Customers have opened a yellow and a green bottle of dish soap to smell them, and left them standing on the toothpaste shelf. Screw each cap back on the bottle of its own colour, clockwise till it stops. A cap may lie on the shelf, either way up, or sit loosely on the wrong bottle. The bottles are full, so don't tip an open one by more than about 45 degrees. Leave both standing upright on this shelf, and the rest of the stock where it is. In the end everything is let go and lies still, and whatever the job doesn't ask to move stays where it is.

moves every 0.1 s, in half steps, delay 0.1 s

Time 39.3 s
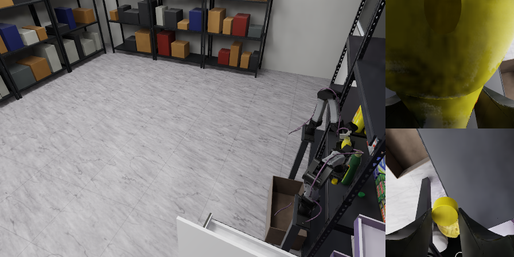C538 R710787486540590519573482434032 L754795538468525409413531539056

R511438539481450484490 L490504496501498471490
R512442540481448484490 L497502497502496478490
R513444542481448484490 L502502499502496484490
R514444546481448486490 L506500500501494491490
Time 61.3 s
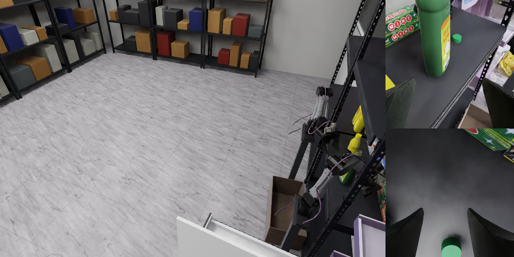C538 R759812479555584505511499401056 L731783539523502403403499477087

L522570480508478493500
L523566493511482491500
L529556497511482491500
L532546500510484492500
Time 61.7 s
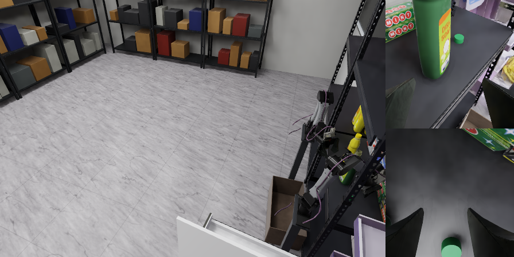C538 R760812479555583505511499401056 L731788534528500404404497472087

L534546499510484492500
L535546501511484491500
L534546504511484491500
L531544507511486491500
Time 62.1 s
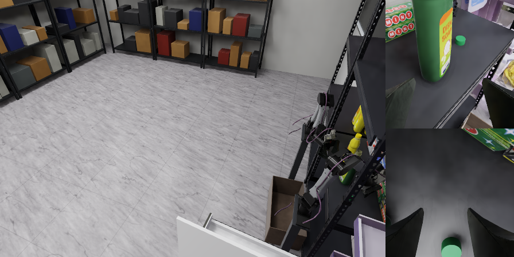C538 R760812479555583505511499401056 L732790531530498405405496470087

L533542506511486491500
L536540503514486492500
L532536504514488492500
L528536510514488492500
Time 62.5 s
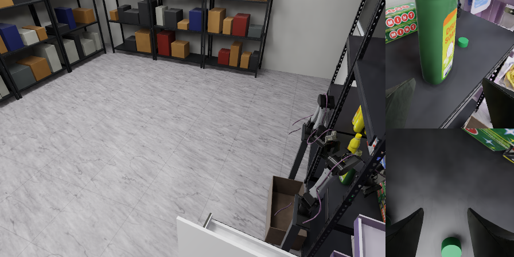C538 R760812479555583505511499401056 L734791529532497405405495468087

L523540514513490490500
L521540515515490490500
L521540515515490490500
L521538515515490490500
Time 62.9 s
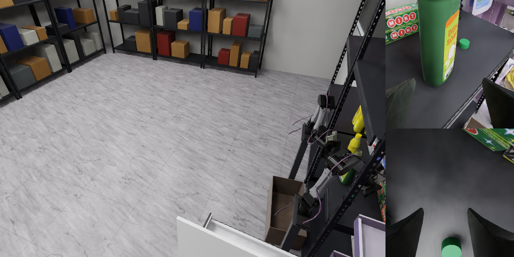C538 R760812479555583505511499401056 L735791529532497405405495468087

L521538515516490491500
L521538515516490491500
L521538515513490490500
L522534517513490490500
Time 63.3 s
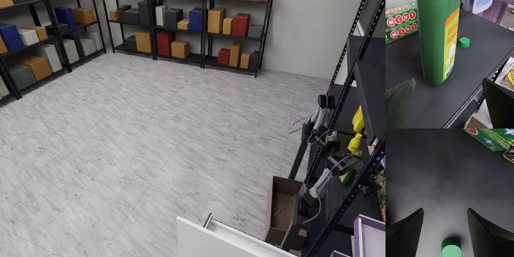C538 R760812479555583505511499401056 L735791529532498405405495468087

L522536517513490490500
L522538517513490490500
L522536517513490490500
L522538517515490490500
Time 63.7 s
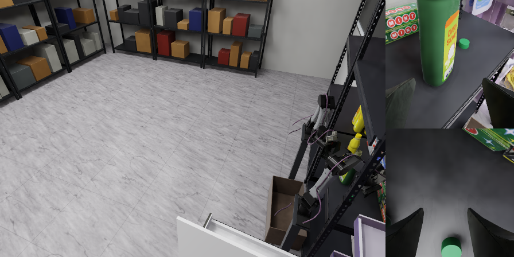C538 R760812479555583505511499401056 L735791529532497405405495468087

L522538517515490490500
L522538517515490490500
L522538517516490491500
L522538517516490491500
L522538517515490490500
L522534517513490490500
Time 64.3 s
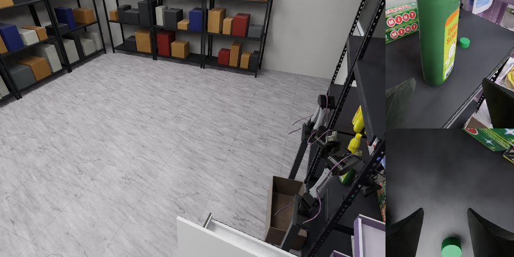C538 R760812479555583505511499401056 L735791529532497405405495468087

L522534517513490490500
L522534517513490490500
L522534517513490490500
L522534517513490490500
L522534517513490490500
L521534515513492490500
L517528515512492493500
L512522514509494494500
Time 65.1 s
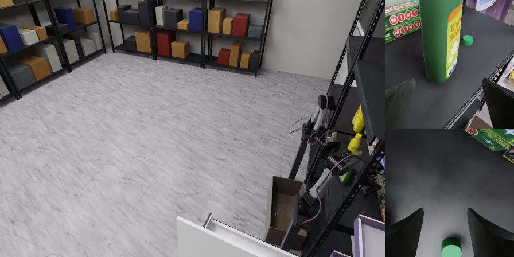C538 R760812479555583505511499401056 L736793529534499406406498466087

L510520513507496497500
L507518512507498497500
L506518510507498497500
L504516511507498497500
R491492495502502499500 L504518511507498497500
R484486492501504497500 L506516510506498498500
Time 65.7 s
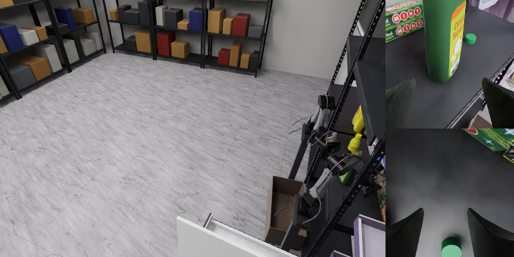C538 R760811479555583505511499401056 L736794530535500406406499465087

R459470480500508496500 L506516510506498498500
R437468467499514496500 L504516511506498498500
R422472462497516497500 L504516511506498498500
R421476459495518498500 L506516510506498498500
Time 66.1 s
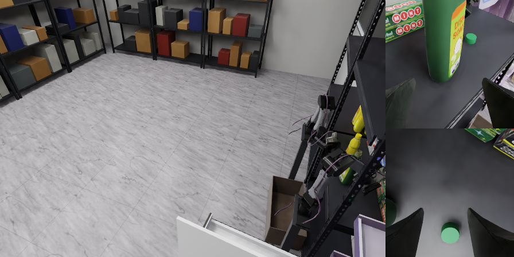C538 R754804477560580506509500400056 L736794530535500406406499465087

R424486457494518500500 L504516511506498498500
R433502467491512506500 L504516511506500498500
R441516476491506510500 L504516511506500498500
R460542492492498512500 L504516511506500498500
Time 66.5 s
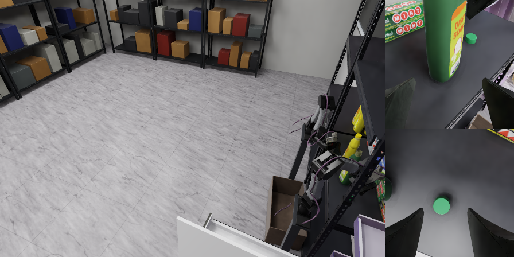C538 R744798472562579502503500400056 L736794530535500406406499465087

R480556504493492514500 L504516511506498498500
R490558506494490513500 L506516510506498498500
R492560507494490513500 L506512509
R490560506496488512500 L504512509
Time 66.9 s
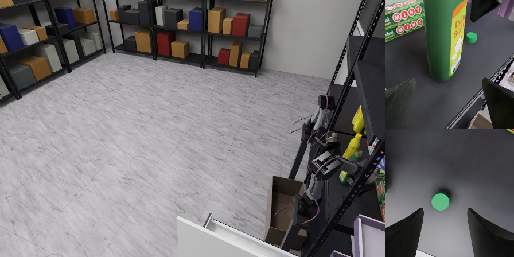C538 R742801472561579502504499400056 L737794530535500406406499465087

R489558504496490512500 L504512509
R487556505496490512500 L504512509
R488554503496490512500 L503510507
R487550501496492512500 L503510507
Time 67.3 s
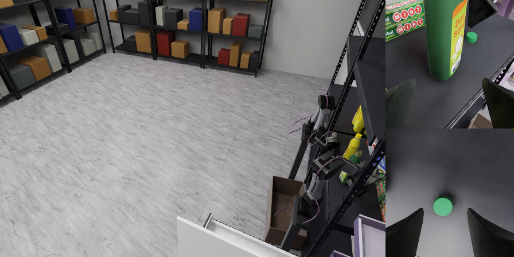C538 R743804474561579504507500400056 L737794530535500406406499465087

R484548498494494513500 L502508506
R483550496494496513500 L502508506
R483546496494496511500 L504508505
R483542494494496511500 L502508506
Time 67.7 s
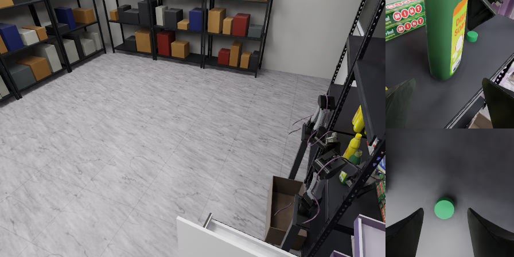C538 R744807474560580505509500400056 L737795530535501407407499465087

R483538494496496510500 L502508506
R485536495496496510500 L502508506
R483536496496496510500 L502508506
R485534495496496510500 L502508506
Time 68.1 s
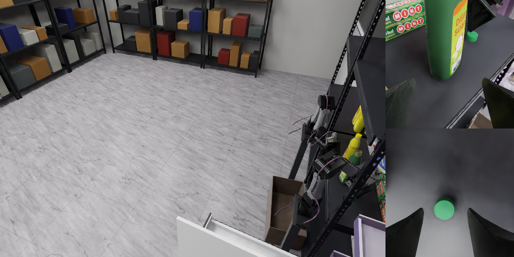C538 R743807474560580505509500400056 L737795530535501407407499465087

R485534495496498510500 L502508506
R485534495494498511500 L502508506
R485534495494498511500 L501506504
R484534493496498510500 L501504502
R485532495496498510500
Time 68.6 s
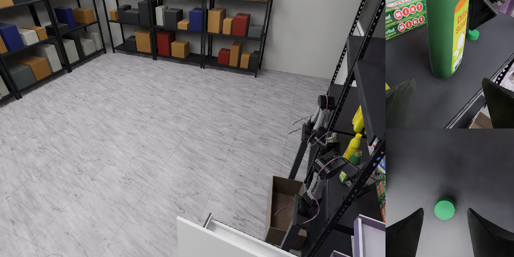C538 R743808474560580506510500400056 L737795531536501407407500464087

R485532495496498510500
R485532495496498510500
R485532495496498510500
R485532495496498510500
R485532495496498510500
R484532493496498510500
R487528494495498509500
R490518496496498506500
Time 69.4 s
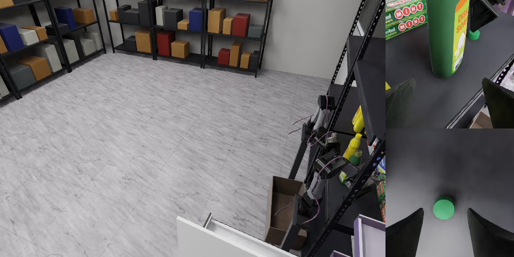C538 R742810474558581505510499400056 L737795531536501407407500464087

R493512499
R495512498
R495512498
R495512498
R495512498
R495510498
R495508498
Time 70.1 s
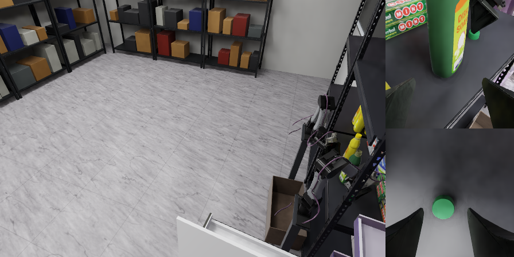C538 R742811474557582505510499401056 L737795531536501407407500464087

R495508498
R495508498
R494512500 L503500492
R494516500 L506500487
R493526503 L510498466
R493532505 L515494446
R491536506 L519486423
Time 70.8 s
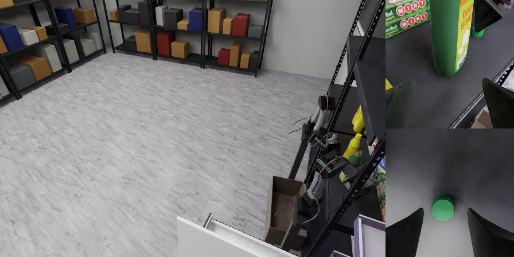C538 R742812474557582505510499401056 L739798530538503408407502462087

R491536506 L519482413494504500500
R493530505 L518482411494506500500
R493522503 L515482414494508500500
R494514502 L514482421494508500500
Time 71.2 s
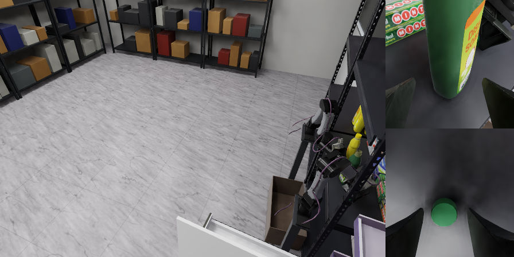C538 R741817474556582505511499401056 L744798518539504408408502461087

R494508502 L511482426494508500500
R494508502501500502460 L509482436496506500500
R494508502501500502460 L507482443496506500500
R494508502499500503462 L505480453494506500500
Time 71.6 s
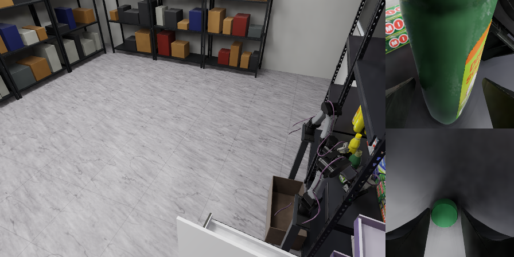C538 R741817474557582505511499401035 L747798509538504408408502462087

R494508502499500503470 L504480462494504500500
R496508501498500501470 L500484472496504501460
R496508501498500501470 L497482477496504501460
R494508502 L499482481494504500460
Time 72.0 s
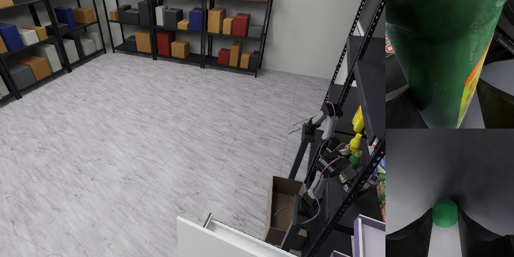C538 R742817474557582505511499401031 L748798505537504407407502463068

R494508500 L501480482494502500460
R494508500 L501482482494502500460
R494508500 L501482482494502500460
R494498500 L501482482
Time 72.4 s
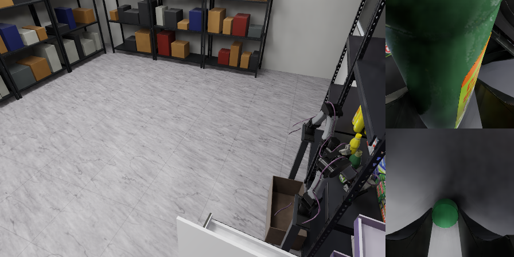C538 R742817475557582505511499401031 L748798505537504407407502463065

R494488502 L501482482
R490464496499502503490 L501482482
R485440491498504501490 L500482485
R483418485500510494490 L497482488
R486402482499514487490 L496482491497500499490
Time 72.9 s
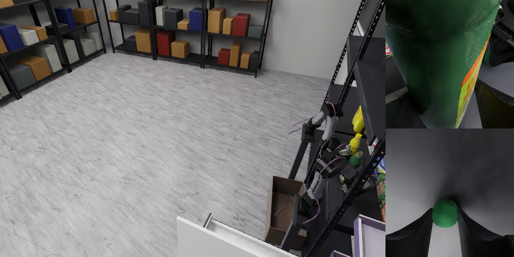C538 R736816473550586503511497401031 L748798504537504407407502463065

R487404479498516486490 L496482491
R480412478498516486490 L494482490500500494490
R469418476498514484490 L490482491501500491490
R460418475498514484490 L487480490501500487490
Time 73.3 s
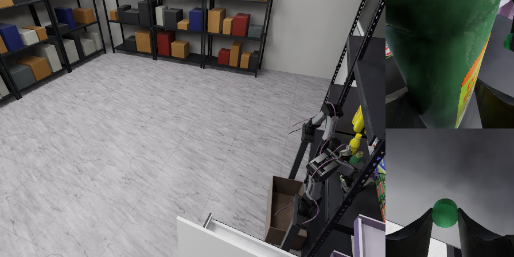C538 R729805469551586499507495400031 L748798503537504407407503464065

R474436483498512486490 L490482491502500488490
R471438488498508484490 L487482490503500486490
R465434493496504484490 L483482490504500483490
R455420495496500480490 L481480490505500481490
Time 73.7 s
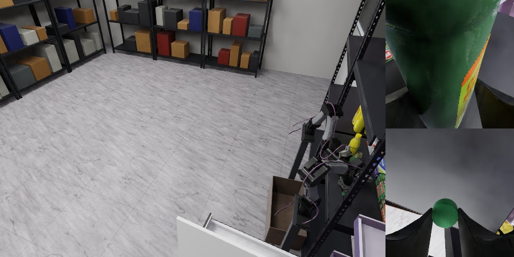C538 R721797467554584497505493400031 L747798502536505407407508465065

R476434495499502481490 L484482492502498484490
R484426502502496478490 L482482492502498484490
R478420509502488478490 L481482490504498483490
R473416513502484478490 L478482489506498483490
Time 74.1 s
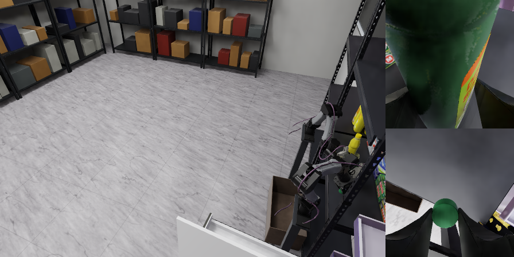C538 R713789467558581498509491401031 L745798501536506407408517465065

R477408522503476475490 L476484488507500480490
R477408529501470476490 L474484489508500477490
R485426521500474478490 L477484490505500481490
R489426522500470478490 L477486490505500481490
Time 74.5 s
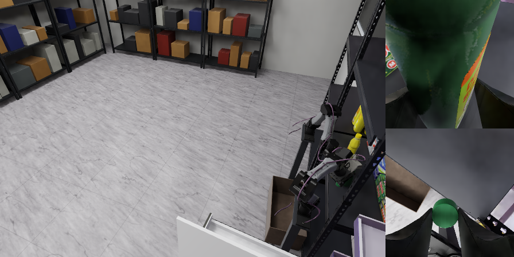C538 R708778472564576509524492403031 L743798500536507407410529467065

R484424526497464482490 L474488489507498480490
R482418535497456482490 L473488487507498480490
R482416540499450481490 L474488489507500480490
R480424541497448482490 L480488493503500486490
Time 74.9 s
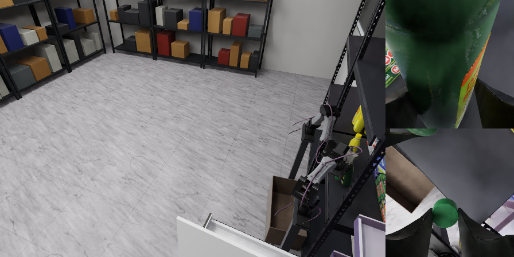C538 R705767477567571523544488411031 L740798498537508408415543469065

R480428541495446483490 L483488494501500491490
R480434541493446483490 L483488496
R481436538493444483490 L488486496
R485444536490444485490 L488486498
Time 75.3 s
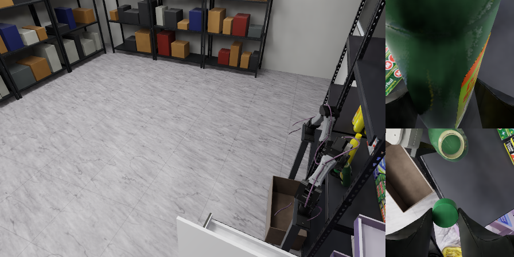C538 R702759482565566537562482424031 L739798498537509407417548472065

R485448538488442486490 L490486497
R487452538486442486490 L488486498
R489454537486442486490 L488486498
R495458535486442486490 L488486498
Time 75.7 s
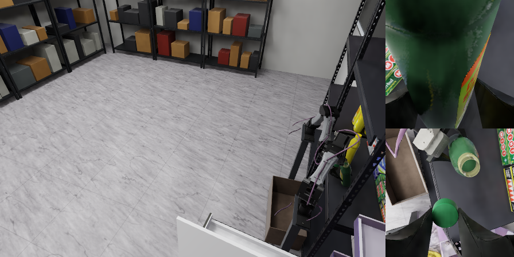C538 R701753487557567548579473444031 L739798498537509407417548472065

R497462531487440484490 L490486497
R502466527487440484490 L490486497
R507470523487440484490 L490486497495498504490
R515472520488440486490 L490486497495498504490
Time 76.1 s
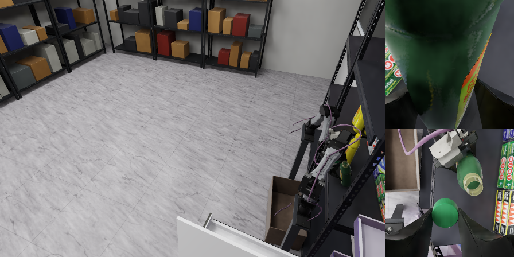C538 R701750492545570556589466471031 L739798498537509407417548472065

R520476518490438485490 L490486497495498504490
R528480510494438485490 L490484497495498504490
R529482508498438486490 L490484497495498504490
R519478510503448486490 L493486499495500504490
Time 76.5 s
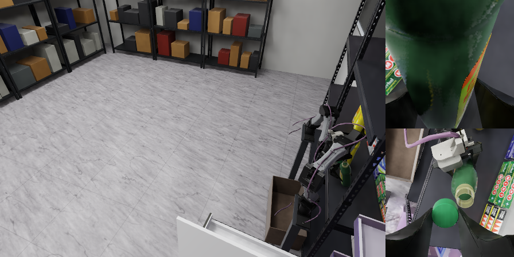C538 R707752492531575558593464497031 L739798498537509408417548471065

R515474511511456485490 L493484499493500505490
R513474506512466487490 L491486499495500504490
R513476501513472488490 L491486499495500504490
R512476504511476489490 L491486499493500505490
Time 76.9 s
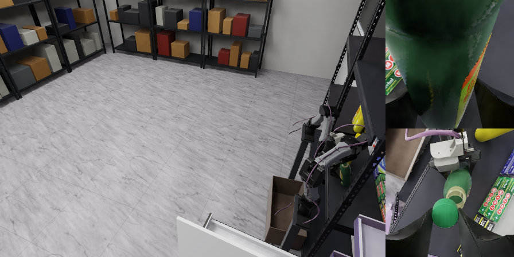C538 R710752491522574563591461514031 L739798498537509408417548471065

R510478504511480491490 L493484499493500505490
R510476503511482491490 L491486499495500504490
R511478500512484493490 L491486499495500504490
R511476500512488493490 L493484499493500505490
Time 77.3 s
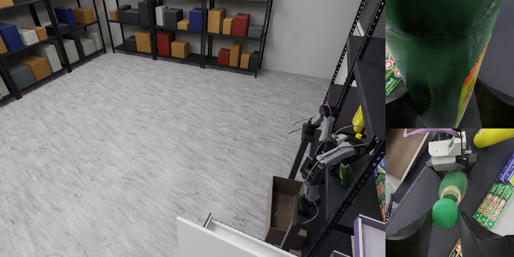C538 R713752490517572567589459520031 L739798498537509408417548471065

R506476504510490494490 L493484499493500505490
R500476506509492494490 L491486499493500505490
R498478505509496494490 L491486499495500504490
R499480503507498495490 L491486499495500504490
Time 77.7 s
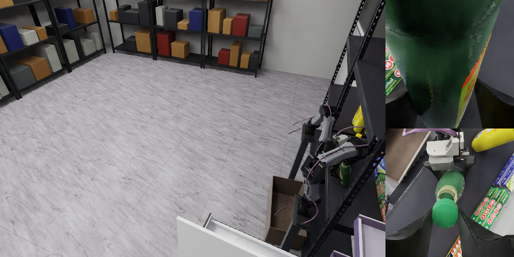C538 R714751490516571569588458523031 L739798498537509408417548471065

R499480503507498497490 L493484499493500505490
R499480503507498495490 L491484499493500505490
R499480503507500497490 L491486499495500504490
R499482503506500498490 L491486499495500504490
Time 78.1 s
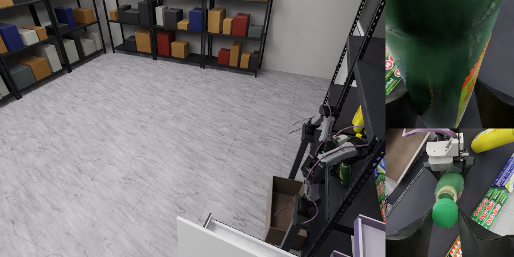C538 R714751490516570569588458523031 L739798498537509408417548471065

R499482503506500498490 L491484499493500505490
R499482503506500498490 L493484499493500505490
R499482503506500498490 L493486499495500504490
R499482503506500498490 L491486499495500504490
R498484501506500498490 L491486499493500505490
R498488501 L491484499493500505490
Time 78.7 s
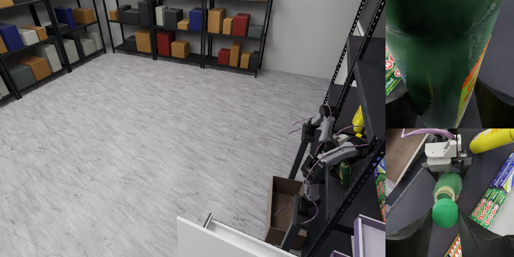C538 R714750490516570570587457523031 L739798498537509408417548471065

R498494501 L493486499495500504490
R498494501 L491486499495500504490
R497496499 L493484499493500505490
R497496499 L491486499493500505490
R497496499 L491486499495500504490
R497496499 L493486499495500504490
R497496499 L493486499493500505490
R497496499 L493484499493500505490
R500496500 L491486499495500504490
R500496500 L493486499495500504490
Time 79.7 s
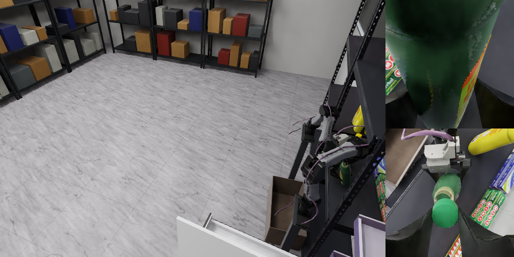C538 R714749490517568571587456522031 L739798498537509408417548471065

L493484499493500505490
L493484499493500505490
L491486499495500504490
R500502500 L493486499495500504490
R500506500 L493484499493500505490
R501512502500500496490 L493484499493500505490
R501520504 L493486499495500504490
R499530503497502499490 L493486499495500504490
R497530503 L491484499493500505490
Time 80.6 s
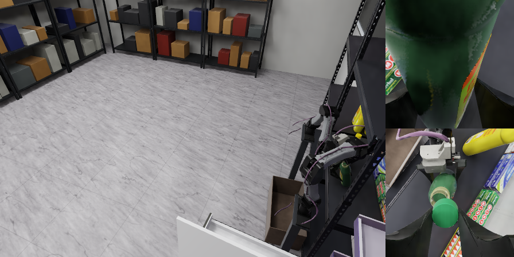C538 R714749491520567572585452521031 L739798498537509408417548471065

R499532503495502504490 L493484499493500505490
R499534503495502504490 L493486499495500504490
R500538504494502502490 L493486499495500504490
R501540504495504504490 L493484499493500505490
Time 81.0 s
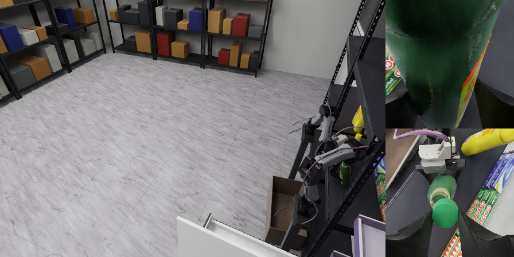C538 R715750491521566572584450521031 L739798498537509408417548471065

R503540503493504505490 L493484499493500505490
R503536501494502507490 L493484499493500505490
R503536501494502507490 L493486499495500504490
R505538502493502505490 L493486499495500504490
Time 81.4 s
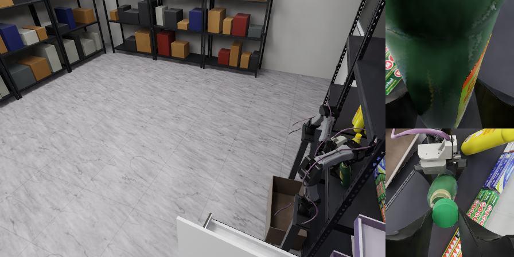C538 R715753492522566572584450520031 L739798498537509408417548471065

R505536502494502507490 L493486499495500504490
R503538503494502507490 L493486499493500505490
R506538504494502507490 L493486499495500504490
R505540502494502507490 L493486499494500502490
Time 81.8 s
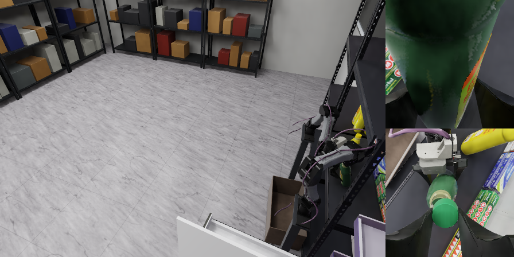C538 R716754492522565572584449520031 L739798498538509408417548471065

R508542503494502507490 L493486499
R510544503493502505490 L491486499
R510540503493502505490 L490486497
R509536501491502506490 L490486497
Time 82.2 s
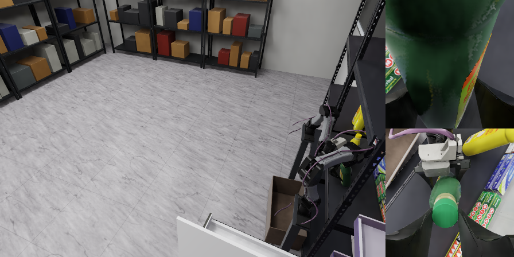C538 R717757493522565573584450520031 L739798498539509408417547470065

R508534499491502506490 L490486497
R508534499491502506490 L490486497
R508534499491502506490 L490486497
R508534499491502506490 L490486497
R508534499491502506490 L490486497
R500500500500500500490 L490488497
